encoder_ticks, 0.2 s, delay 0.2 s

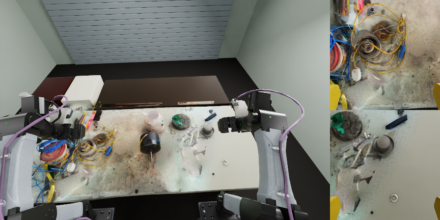R joints -16 73 90 -74 -9 -16, 285 -365 307, 56 0 -83, 4 -100 3, 93. L joints 12 78 98 -83 5 12, 279 354 316, 47 1 -88, -1 -100 -1, 93. Camera -88 -46 847, 67 -2 -75, -5 -100 -1
1869,2878,3067,1209,1951,1862,93,2186,2932,3164,1106,2110,2183,93

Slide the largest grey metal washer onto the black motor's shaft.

1711,2636,2593,1701,1748,1617,74,2186,2932,3164,1106,2110,2183,93
